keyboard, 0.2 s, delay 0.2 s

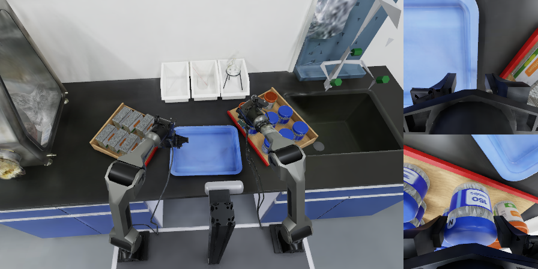R 232 921 673, 27 90 35, -77 -2 64, 69. L -146 944 564, 1 98 21, -100 1 -1, 46. Camera 1032, -1 83 55, 100 1 0

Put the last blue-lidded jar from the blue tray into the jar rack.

R> d1 f1 x16 L> x2
